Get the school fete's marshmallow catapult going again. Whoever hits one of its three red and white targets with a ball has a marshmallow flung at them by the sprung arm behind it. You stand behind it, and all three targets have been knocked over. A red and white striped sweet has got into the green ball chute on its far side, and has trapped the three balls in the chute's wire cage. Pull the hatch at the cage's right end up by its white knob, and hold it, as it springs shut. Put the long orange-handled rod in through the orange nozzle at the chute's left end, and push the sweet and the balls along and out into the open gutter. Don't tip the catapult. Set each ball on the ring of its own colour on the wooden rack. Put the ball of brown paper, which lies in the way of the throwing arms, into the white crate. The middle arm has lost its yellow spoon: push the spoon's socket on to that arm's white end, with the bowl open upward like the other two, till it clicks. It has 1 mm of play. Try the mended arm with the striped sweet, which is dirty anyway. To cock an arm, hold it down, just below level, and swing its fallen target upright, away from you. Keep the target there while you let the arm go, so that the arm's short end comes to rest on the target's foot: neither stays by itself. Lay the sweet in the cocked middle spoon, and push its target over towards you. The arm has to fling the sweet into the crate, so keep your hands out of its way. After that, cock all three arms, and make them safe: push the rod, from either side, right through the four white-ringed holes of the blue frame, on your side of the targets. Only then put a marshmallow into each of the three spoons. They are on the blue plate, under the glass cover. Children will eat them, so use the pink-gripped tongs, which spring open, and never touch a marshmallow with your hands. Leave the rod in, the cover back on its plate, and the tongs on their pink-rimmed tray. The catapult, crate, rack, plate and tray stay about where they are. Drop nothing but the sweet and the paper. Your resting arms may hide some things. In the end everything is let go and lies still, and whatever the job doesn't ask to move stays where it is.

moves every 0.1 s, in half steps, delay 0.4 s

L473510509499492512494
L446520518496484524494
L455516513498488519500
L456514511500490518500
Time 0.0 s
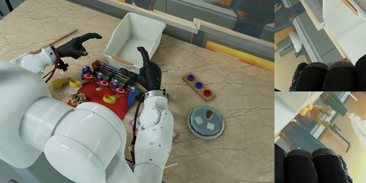C555 R496697413416503555445507416092e502686282 L457702435593496464536512592093e350685358

L444520517497484526500
L455514513499488521500
L458514510500490518491
L444522514497486526491
L456516511498488519500
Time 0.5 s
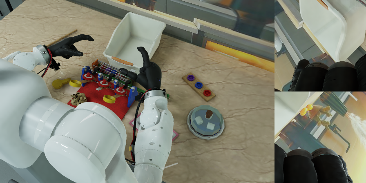C555 R496697413416503555445507416092e502686282 L447706439596512474523519595088e344683355

L458512510498488519496
L444522517497484526500
L458514514500490518500
L459514511498490519500
L445522516497484526500
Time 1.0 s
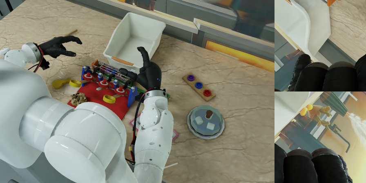C555 R496697413416503555445507416092e502686282 L435711442594529485508524597077e337679353

L457512512498490519500
L458514510498490519491
L444520517497484526491
L459516511498490519500
L461514512498490519496
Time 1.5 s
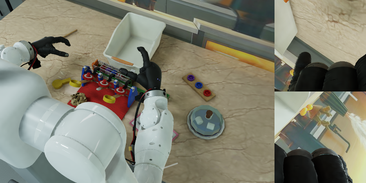C555 R496697413416503555445507416092e502686282 L422715446588547496491526596074e332675352

L445522516497484526500
L461514512498490519500
L463514511498490519496
L446520518497484526500
L461514512498490519500
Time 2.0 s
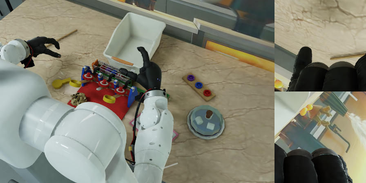C555 R496697413416503555445507416092e502686282 L410720450577564505474524593061e330672353

L461516512498490519496
L445524516497484526500
L461516512498490519500
L464516513497490517496
L446522518496484524495
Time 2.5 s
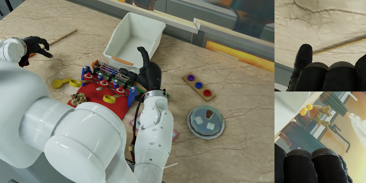C555 R496697413416503555445507416092e502686282 L399724454563577512460520589055e328670357

L460516513498490519500e512508510
L464514513498492519500e514512506
L460518513498486519500
L461516515497488517500
L479510508498494510500
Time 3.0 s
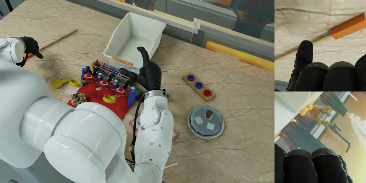C555 R496697413416503555445507416092e502686282 L386729458545588517446512583046e328669362

L481508507500494509491e516516496
L480510505498494510491e521522492
L482512504497494508500
L484506508499494507500
L487506504498496505500
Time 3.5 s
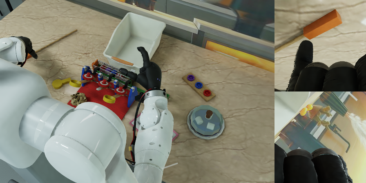C555 R496697413416503555445507416092e502686282 L378732461531593519438505578043e330670365

L487504506499496507500e521520488
L485504505499496507500e527528482
L489508501499496503500
L488504504
L496504500
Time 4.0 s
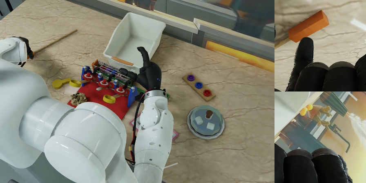C555 R496697413416503555445507416092e502686282 L373734462523596519434501575037e333673365

Le512512492
Le512510492
hold
hold
hold
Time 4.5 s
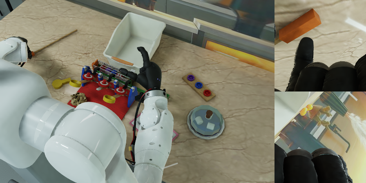C555 R496697413416503555445507416092e502686282 L371735463520596519433499574037e336676363

hold
L479508517
L461516535
L464526531500500500500
L482534518e531524491
L496532504e533526486
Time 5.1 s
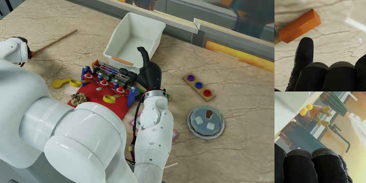C555 R496697413416503555445507416092e502686282 L371736463520596519433499574037e337677362

L500522500
L499510503500500500484
L499508503500500500484
L501504502502500499476
L503502501500500500482e511508495
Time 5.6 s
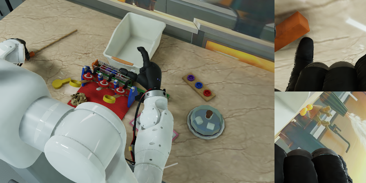C555 R496697413416503555445507416092e502686282 L365743468520596518434500575037e342680361

L500500500500500500489
L500500500499498498489
L500500500500500500489
L501478502
L502454504
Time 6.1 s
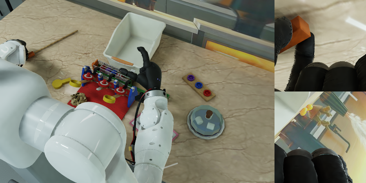C555 R496697413416503555445507416092e502686282 L365744468520596519434499575015e343681360

L502438508
L502438508
L501464506e500500500
L498486505e507506496
hold
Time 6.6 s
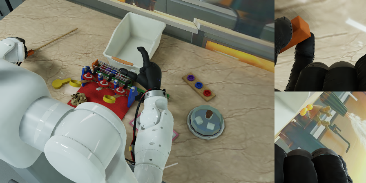C555 R496697413416503555445507416092e502686282 L366739468520596518434500575015e342681361

hold
hold
hold
R500504504505494487500 L505502511499514498490
R501508506509488473500 L510504520499528498490
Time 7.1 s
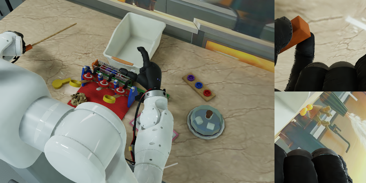C555 R496697413416503555445507416092e502686283 L366733469520596518434499575015e340680361

R504508509511486468492 L505502524502534499490
R505508511513486467492 L505502524502534499490
R505508511513486467494 L503504523500534500490
R505510511511486468500 L503504523501534502490
R504508512511486468500 L504502527503532501490
R504508512511486468500 L506504526500534500490
R505506511511486468493 L508504525500534500490
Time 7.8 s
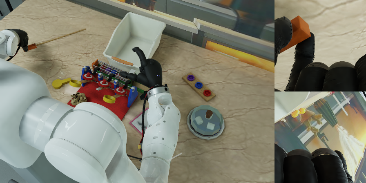C555 R495699414414520546459527413083e507685287 L369734474526596512456501590015e338677363

R505506511512486470493 L506502526502534499490
R504506512512484470494e541476529 L509504527499534498490
R503508510511484468500e546472526 L505504529500534500490
R506510508512486465495 L508502530502534499490
R504508509511486468500 L507504528500534500490
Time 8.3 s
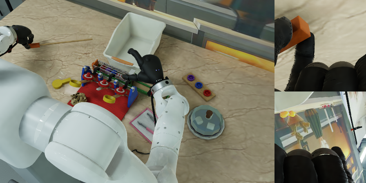C555 R496702416417542538482544412075e512683295 L372735479529596503487500599015e335673369

R503506510511486468500 L507504528500534500490
R504504512511484468500e537470526 L506502530502532499490
R504506512511484468493e539466525 L506502530502532499490
R507510510512486465493 L508502530499534498490
R504508509513486467494 L517504516499522498490
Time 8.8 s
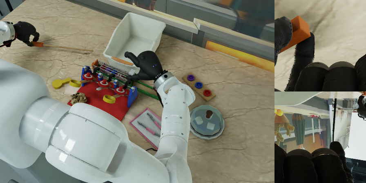C555 R496705418428561533509555417066e520679301 L375737485530595493520501598015e337669380

R503506510511486468500 L526504507500510500490
R503506510511486468495 L519506497500506500490
R503504510513484467500e524472522 L508502498
R503506510511484468500e523472520
R504508509511486468500
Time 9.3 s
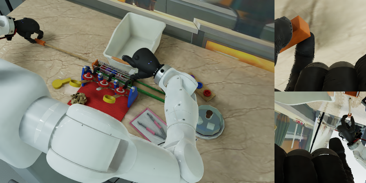C555 R496707420444577531536557426056e527673307 L378738490528595486545500590015e345664393

R504506509513486467493
R502506508513484467493
R498502510511484468494
R498504510511484468500
R498504510514484469495 Le494490505
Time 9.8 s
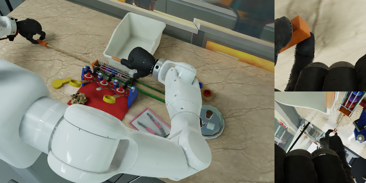C555 R497710422465587534561549438049e531667312 L379739490528595485546500589015e346665394

R500504509514484469500 Le494490505
R499504507511486468500
R497504508511486468500
R498502505506490481500
R498498501503496496500
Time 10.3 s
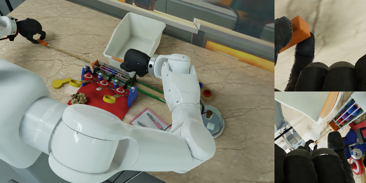C555 R498712425487591540581533452037e533663315 L380739490528595485546500589015e345664394

hold
hold
hold
hold
hold
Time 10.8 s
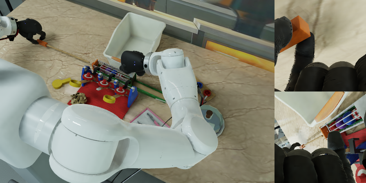C555 R497713426498589545590521461037e534661317 L380739489528595485546500589015e345664394

R496520504496512496500 L509506500
R491540509492524493500 L515512499
R479548506491522495500 L521514496
R479548506492516497500 L520512495
R487544504497508499500 L519506493
R494540501 L519504488
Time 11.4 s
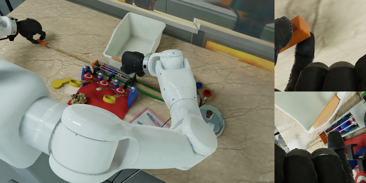C555 R498716427504590543587518454037e533662317 L380739490528595486546500589015e345664394

R499532498 L519502488
R497522499 L519502488
R496510502498500501465 L510500493
R497504499497500499465 L504500496
R497500499500500500491
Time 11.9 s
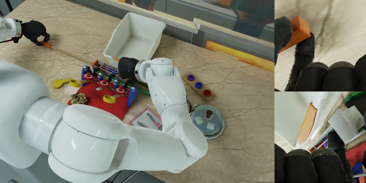C555 R496727428510591539583515445036e529667317 L385741488528595486546500589015e346665393

R497500499500500500491
R497500499500500500491
hold
hold
hold
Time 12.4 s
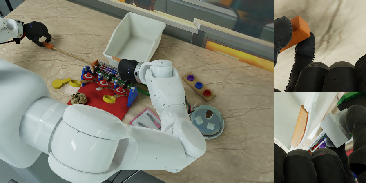C555 R496729428510592538582514445013e529668318 L387741487528595485546500589015e345666392

hold
R498486501
R498474501
R498470501
R499480503
R499484503
R499482503
R499480503
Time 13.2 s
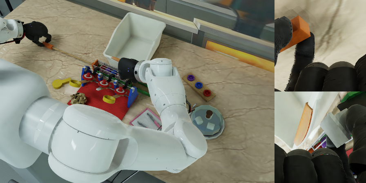C555 R496726427510592538582514445013e529668317 L387741487528595485546500589015e345666392

R499480503
R499480503
R499482503
R499488503
R499494503
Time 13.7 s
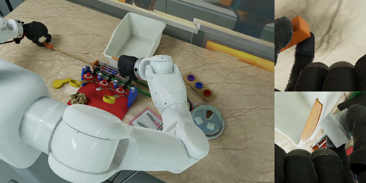C555 R496723427510592538582514445013e530667317 L387741487528595485546500589015e345666392

R499496503
R499494503
R499496503
R499496503
R499496503
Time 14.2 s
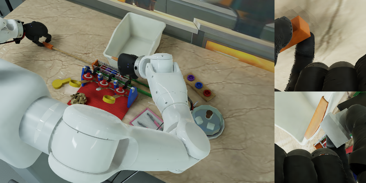C555 R495721427510592538582514445013e531666316 L387741487528595485546500589015e345666392

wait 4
L510500493
L520498486
L530498480501500502490
L532496480
L539498476
L541500475
L547500472
L549500473
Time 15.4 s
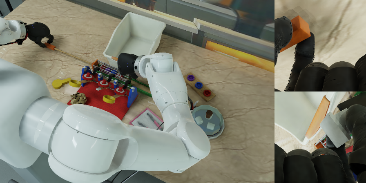C555 R495720427510592538582514445013e531666316 L391741485527595486545500589015e344667389

L548500474
L548500474
L548500474
L548500474
L543500474
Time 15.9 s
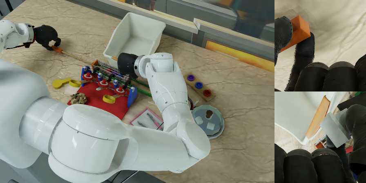C555 R495720428510592538582514445013e531666316 L401740479527595486545500589015e343670386

L538502477
L531502482
L521502488
L517502489
L515502490
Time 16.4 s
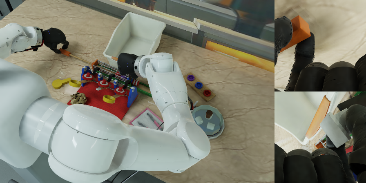C555 R495720428510592538582514445013e531666316 L411740474527595486545500589015e344672383

L517502489
L517504489
L517504489
L517502489
L512502492
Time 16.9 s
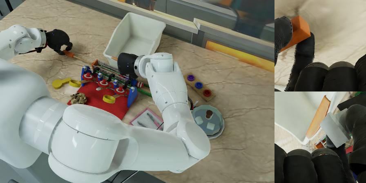C555 R495720428510592538582514445013e531666316 L415740471527595486545500589015e345673382

L508502494
L504504496
L503502496
L503502496
L503502496
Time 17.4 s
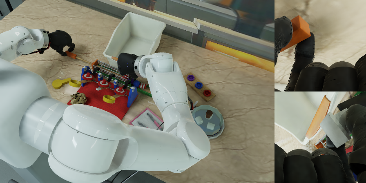C555 R495720428510592538582514445013e531666316 L418740470527595486545500589015e345674382

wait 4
L511500495
L522500489
L526500485
L524500486
L523498488
L525498488
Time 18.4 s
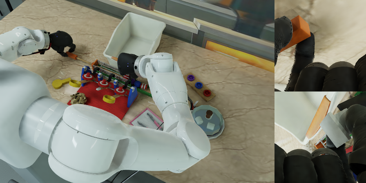C555 R495720428510592538582514445013e531666316 L420740469527595486546500589015e346675381

L525498488
L525498488
L522498489
L518498491
L514500493
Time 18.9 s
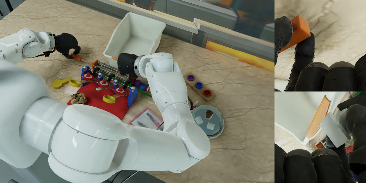C555 R495720428510592538582514445013e531666316 L426740465527595486546500589015e348676380

L509500496
L507500496
L509498496
L514498493
L513498494
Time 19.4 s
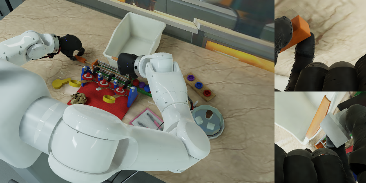C555 R495720428510592538582514445013e531666316 L430740463527595486546500589015e349677380

L507498496
hold
hold
hold
L476500514
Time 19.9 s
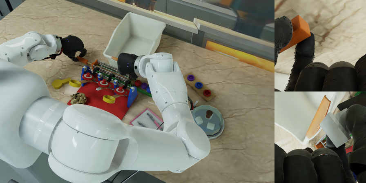C555 R495720428510592538582514445013e531666316 L433740461527595486546500589015e350678380

L450500529
L429500542
L429500542
R500520500 L440504536498498496490
R500540500 L447508533496498493490
R501546497 L468514520495498489490
R500538496 L486518512494496487490
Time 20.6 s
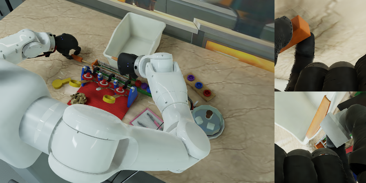C555 R495720428510592538582514445013e530666317 L424740466527595485547500588015e347676381

R500524496497500499523 L496512506496498491521
R500512496497500499523 L498502505498498496521
R501506497500500500514 L497500504500498500513
R504508496
R504508494
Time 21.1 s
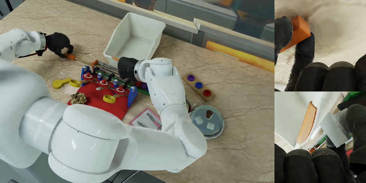C555 R495727428510592539582515445013e529668317 L416743470534592482546501589015e346674382

R505508493
R504506496
R503504496
R502504499
hold
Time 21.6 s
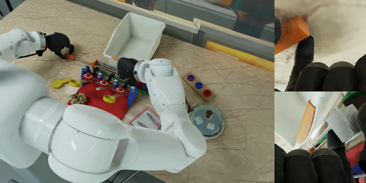C555 R495727428509591539582515445028e529668317 L416744471535592482546500589029e347674383

hold
R499470498498506505500 L500460491499498498500
R501440497496510511500 L502420481498498496500
R504454500497514513500 L506436459497494490510
R508484498496518515500 L509476437496490487510
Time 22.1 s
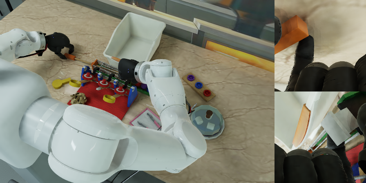C555 R496728428510592539582514445028e529668317 L416744471535592482545500589029e346674382

R505504493493518517500 L508504418491490487505
R503502496495510509500 L505502451494494492500
R504498498498510510500 L504498454496494491509
R504496498496516515500 L506494441494488487508
R506500495495518516500 L510498421491488487500
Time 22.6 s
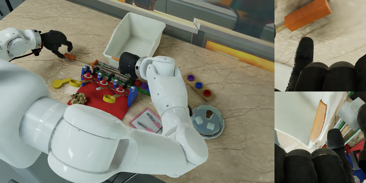C555 R496721427504594534573521435028e529669314 L417733461543588481539501592037e339673375

R501500497495510509500 L509500451496494491500
R503498496495510509500 L507498452496494491509
R504494498496514515500 L508494440494488487509
R506496495495518516500 L513498422492488484505
R503498496497512508500 L509500451495494489500
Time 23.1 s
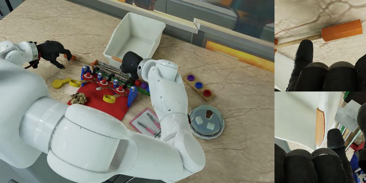C555 R497721426497595530563525426028e527671311 L419733447553583480531503595045e333674362

R503496496498510510500 L506498453496494491508
R505494497496514515500 L509492442494488487508
R509496496495518516500 L512498420490488485500
R503496496495510509500 L506498450495494489500
R504496496495510509500 L506498453496492491509
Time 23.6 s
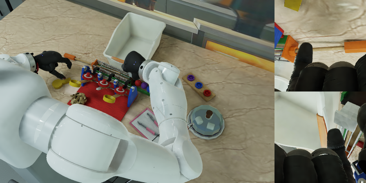C555 R498721425491596527551528419028e526674308 L421732434562576481524505597055e330673351

R507492496495516513500 L509494442494488487509
R509494496495518516500 L513498422490488485500
R503496496498510510500 L508500449494492492500
R505496497498512510505 L508500449494492492508
R508496494495516513505 L510494439496490487508
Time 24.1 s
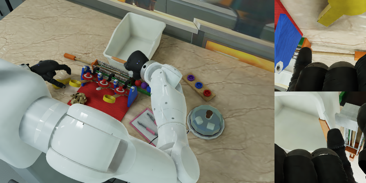C555 R500720424483596524538529412028e524676305 L422731420571569484515507599066e329672339

R510496493494518514500 L512498420492488484500
R504496496495510509500 L508500449493494490500
R508496494495514513500 L504502480
R513496491493524521500
R519500488491528522500
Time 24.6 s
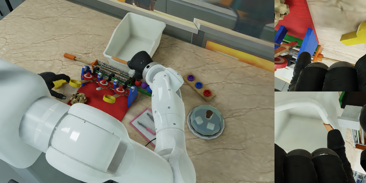C555 R502719422475594523522529407032e521678302 L424731406579560488506511599075e330668327

R516500488491526522500
R516504488491526522500
R518508487491528522500
R517514485489528523500
R516518483489528523500
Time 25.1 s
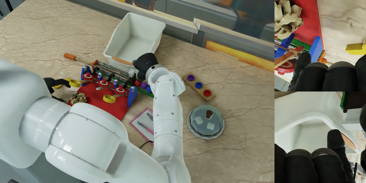C555 R505719420465591522500524403032e518680298 L425731401581557488505514599075e330667323

R516526483490528521505
R514530484492526520505
R508522489494516514500
R506520490495512509500
R508518494497510508500
